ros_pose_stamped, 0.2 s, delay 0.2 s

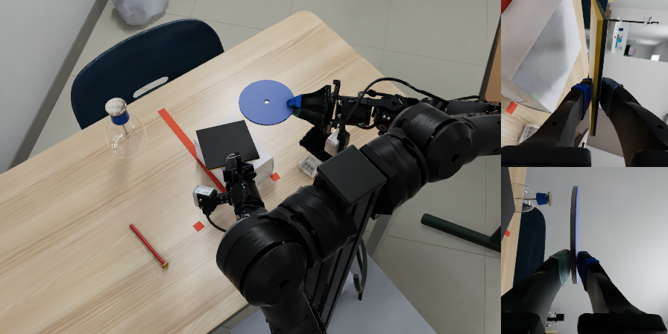R 285 -136 270, 68 73 -1, 0 1 100, 4. L 312 -12 151, 89 -36 -29, 27 -10 96, 6. Camera -210 326 1150, 42 -31 -86, -59 -81 0
right_pose: {position: {x: 0.2852, y: -0.1361, z: 0.2702}, orientation: {x: 0.258, y: 0.661, z: 0.656, w: 0.258}}
right_gripper: {position: 0.0044}
left_pose: {position: {x: 0.3123, y: -0.0118, z: 0.1513}, orientation: {x: 0.664, y: 0.453, z: 0.331, w: 0.495}}
left_gripper: {position: 0.0060}

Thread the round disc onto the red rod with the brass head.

right_pose: {position: {x: 0.2851, y: -0.1360, z: 0.2703}, orientation: {x: 0.257, y: 0.662, z: 0.656, w: 0.256}}
right_gripper: {position: 0.0000}
left_pose: {position: {x: 0.3331, y: -0.0385, z: 0.1280}, orientation: {x: 0.672, y: 0.448, z: 0.325, w: 0.492}}
left_gripper: {position: 0.0000}
